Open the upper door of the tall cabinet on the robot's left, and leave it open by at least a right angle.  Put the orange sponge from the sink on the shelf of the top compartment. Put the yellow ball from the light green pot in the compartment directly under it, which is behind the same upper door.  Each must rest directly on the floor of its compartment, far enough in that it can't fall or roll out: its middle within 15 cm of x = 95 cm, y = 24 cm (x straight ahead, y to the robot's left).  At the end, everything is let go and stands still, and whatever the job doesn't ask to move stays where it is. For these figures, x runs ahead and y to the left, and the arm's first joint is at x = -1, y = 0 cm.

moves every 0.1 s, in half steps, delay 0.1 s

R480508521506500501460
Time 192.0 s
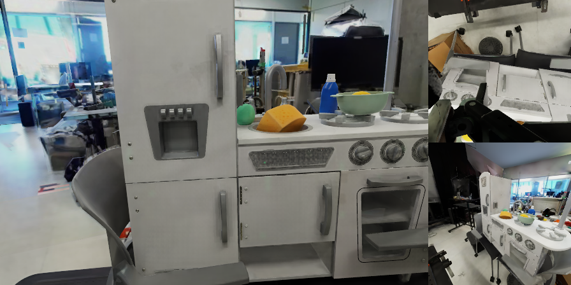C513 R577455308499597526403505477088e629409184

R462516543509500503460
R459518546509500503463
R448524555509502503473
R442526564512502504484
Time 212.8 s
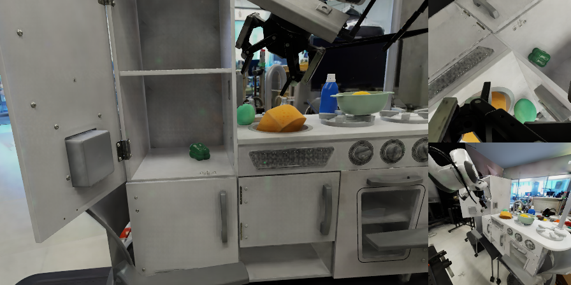C513 R524505390468581548420449531081e612406280

R548514535489514515500
R546514546489514515500
R545516554487516516500
R547516565485518517500
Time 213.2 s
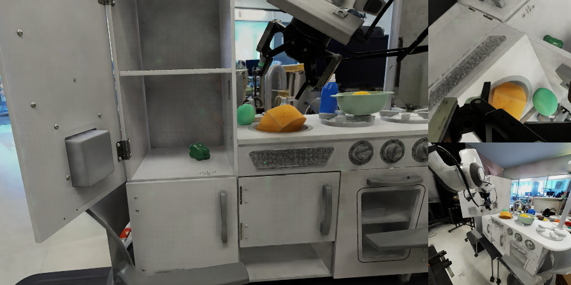C513 R533507396465582546426446541081e617409284

R537516554487516514500
R538518559486516512500
R536520563485516513500
R538520569485516513500
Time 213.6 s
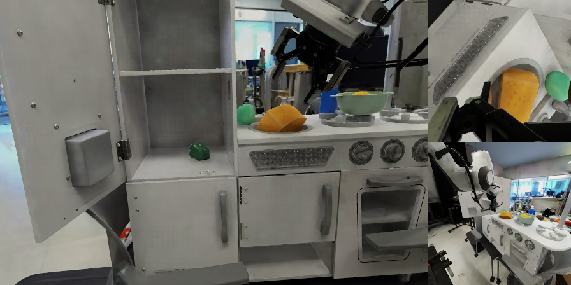C513 R540510405463582543434444550081e622414289

R532516561488514511500
R529516556490512510500
R523516547490510510500
R519512542490510507500
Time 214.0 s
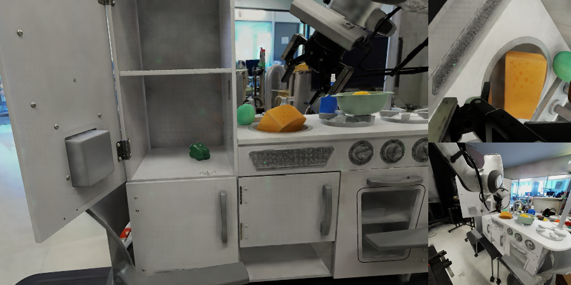C513 R545512413462582542440443557081e625419293

R518510536490508507500
R516508530492508506500
R511508524493506505500
R511508519495506503500
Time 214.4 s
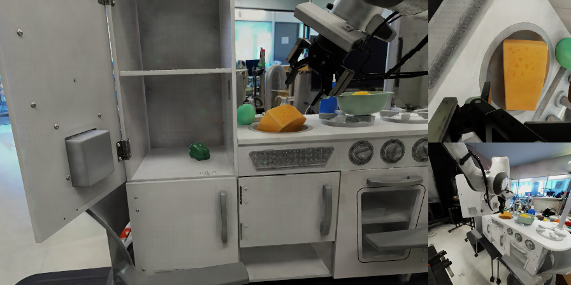C513 R549513418460582540445443561081e627423297

R510506518494506502500
R509506516494506502500
R510506518494506502500
R506504513
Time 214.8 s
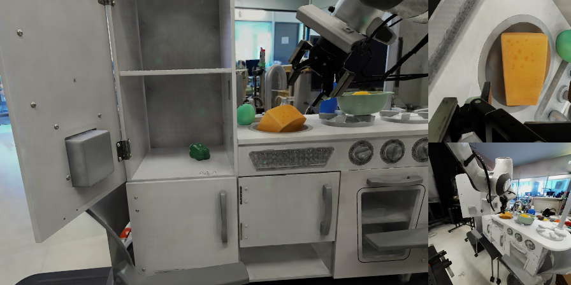C513 R550514421460582540447444563081e627425298

R503504508
R502504503
hold
hold
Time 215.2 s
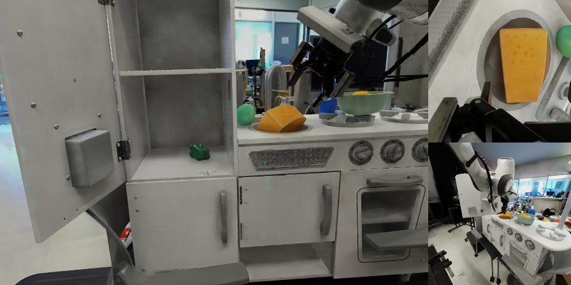C513 R551514422459583539448444564081e628426299

hold
hold
R488520508
R478540518
R469558526
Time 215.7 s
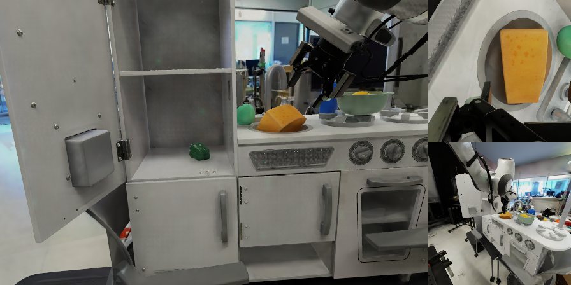C513 R550516422459583538448444565081e626428300

R468570534
R470566538
R474558540
R482544537507504500500
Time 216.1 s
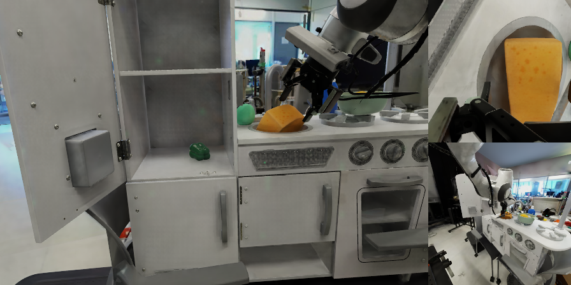C513 R545526425459584536447446566081e623434304

R488532535507504500500
R493522529507502500500
R495514525507502500500
R499514520506502498500
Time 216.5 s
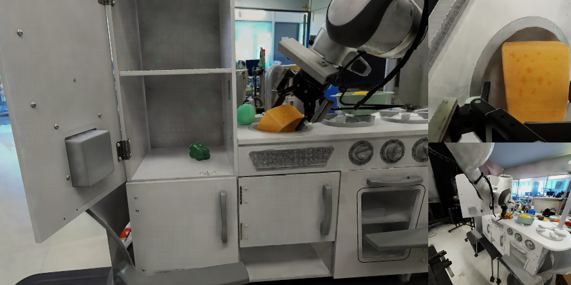C513 R542529427459583537448445566081e620438306

R501514516506502498500
R504512512507502495460
R505510511507502495460
R506508508505502497460
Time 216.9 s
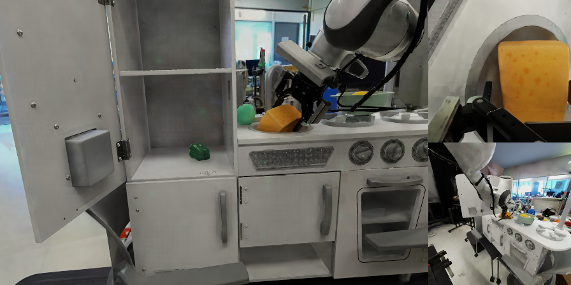C513 R542530428459583537448445566068e619439307

R505504511506502498460
R505504511506502498460
R506504508506502498460
R506506508506502498460
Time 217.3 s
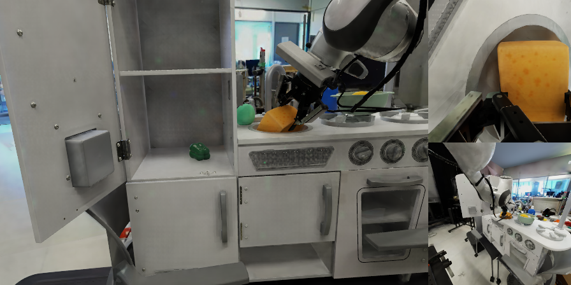C513 R542530428459583537448445566049e619439307

R506504508506502498460
R506504508506502498490
R506504508506502498490
R506504508506502498490
R506504508506502498490
R505476504
R504448499
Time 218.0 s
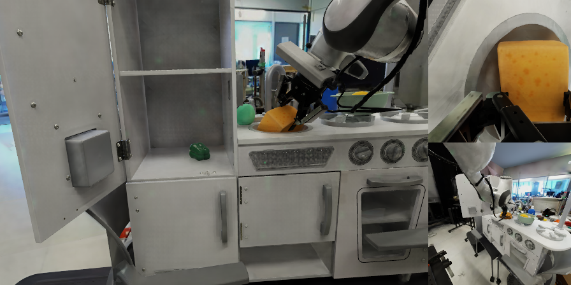C513 R542530429459583538448444565048e619439307

R508410487
R510374476
R517356454
R525352434
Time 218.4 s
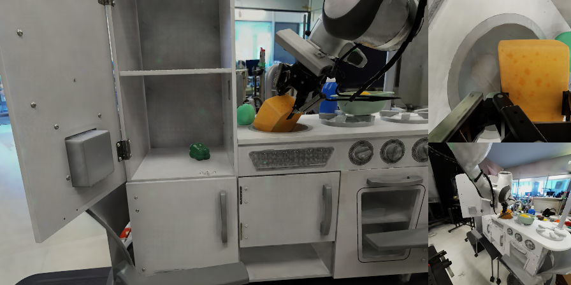C513 R541517431458580542449441562048e619434304

R527400430492502496490
R523446435489500495490
R517486447489500495490
R509504457489500498490
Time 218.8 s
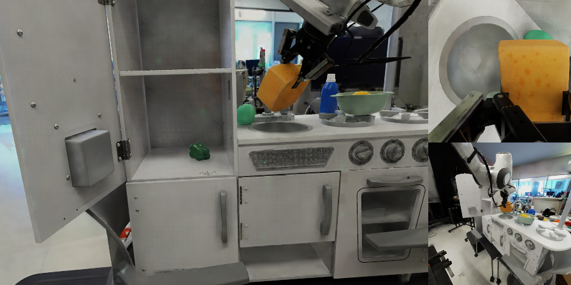C513 R543504427459581543448441562048e621425299

R507506464490502500490
R506500469492502498490
R505496472493502500490
R506494474493502500490
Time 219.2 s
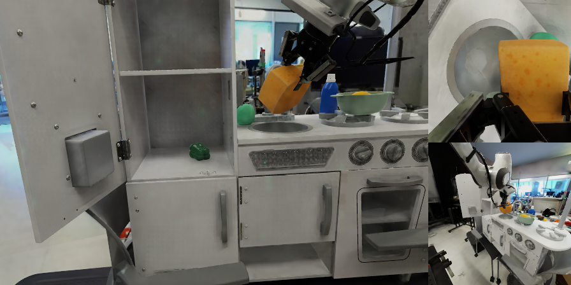C513 R543505425460581542448442562048e621424298

R506494474493502500490
R506494474493502500490
R506494474493502500490
R506494474493502500490
R506492477494502499490
R505492479
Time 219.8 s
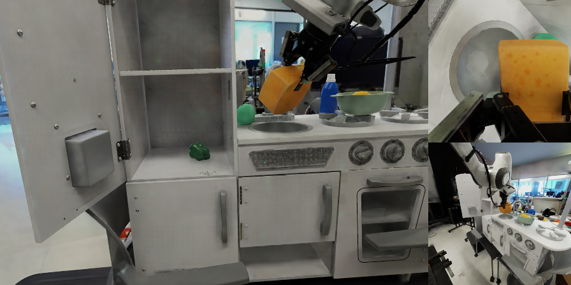C513 R544505424459582541448443564048e622424298

R503494486
R500498490
R501500494
R502500496
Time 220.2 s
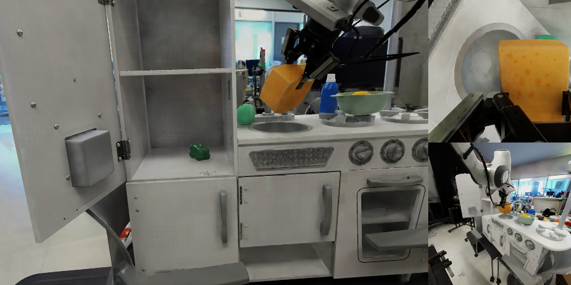C513 R544505422460582540448443564048e622422296

hold
hold
hold
hold
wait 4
